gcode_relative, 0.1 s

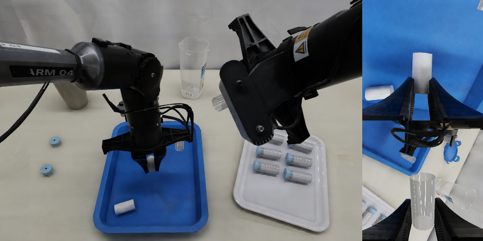R 293 -96 269, 51 35 -78, 64 46 62, 22. L 302 46 70, -12 -3 -99, 19 -98 1, 14. Camera 19 -16 506, 68 0 -73, 1 -100 1

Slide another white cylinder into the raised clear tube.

T1 G91 G1 X0.0 Y0.0 Z0.0 A0.0 B0.0 C0.0 S0.0
T2 G91 G1 X-5.7 Y-1.1 Z4.3 A-2.5 B0.4 C-3.0 S11.1
